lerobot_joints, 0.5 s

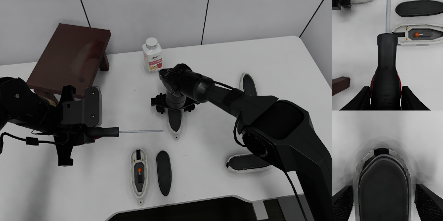R joints 34 139 -107 -10 54 42, 442 -44 18, 23 -1 -97, -5 -100 0, 64. L joints -16 82 -64 -16 61 84, 289 175 199, 19 -31 -93, -98 2 -20, 32. Camera 29 29 693, 52 -6 -86, -11 -99 0
{"right_j1.pos": 33.5, "right_j2.pos": 138.9, "right_j3.pos": -107.2, "right_j4.pos": -9.6, "right_j5.pos": 53.9, "right_j6.pos": 41.6, "right_grip.pos": 64, "left_j1.pos": -15.9, "left_j2.pos": 82.0, "left_j3.pos": -64.3, "left_j4.pos": -15.5, "left_j5.pos": 60.8, "left_j6.pos": 84.3, "left_grip.pos": 32}

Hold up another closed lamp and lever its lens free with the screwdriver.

{"right_j1.pos": 33.7, "right_j2.pos": 138.0, "right_j3.pos": -111.3, "right_j4.pos": -10.1, "right_j5.pos": 57.0, "right_j6.pos": 40.2, "right_grip.pos": 64, "left_j1.pos": -15.9, "left_j2.pos": 82.0, "left_j3.pos": -64.3, "left_j4.pos": -15.5, "left_j5.pos": 60.8, "left_j6.pos": 84.3, "left_grip.pos": 18}
